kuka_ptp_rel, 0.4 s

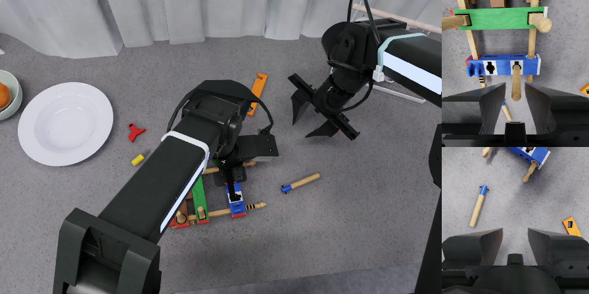R joints -7 128 93 -59 -19 56, 399 -251 123, -6 33 -94, 90 42 9, 36. L joints -37 140 116 -59 7 57, 362 -81 99, -4 -17 -98, 99 -13 -2, 27. Camera 157 6 756, 36 -11 -92, -29 -96 1

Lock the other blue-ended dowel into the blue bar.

R: PTP_REL {A1 0.66, A2 -3.02, A3 -12.00, A4 9.69, A5 4.45, A6 10.38}
R: GRIP(36.4)
L: PTP_REL {A1 0.35, A2 -1.67, A3 1.32, A4 -2.87, A5 0.06, A6 0.35}
L: GRIP(28.2)
